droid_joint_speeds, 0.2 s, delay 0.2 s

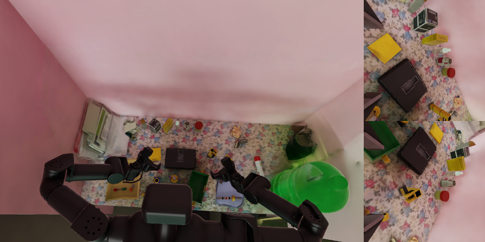R joints -4 -85 49 -128 -66 15 -14, 337 -246 152, 55 39 -74, 58 -82 0, 107. L joints -81 62 -129 -127 83 5 37, 362 135 152, 55 -38 -74, -57 -82 -1, 107. Camera 65 -43 1399, 40 2 -92, 6 -100 1

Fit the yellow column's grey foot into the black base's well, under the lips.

[-0.02, 0.37, 0.05, 0.88, 0.82, -0.53, 1.13, 0.38, -0.28, -0.06, -0.11, -0.12, -0.04, 0.66, -0.12, 0.38]
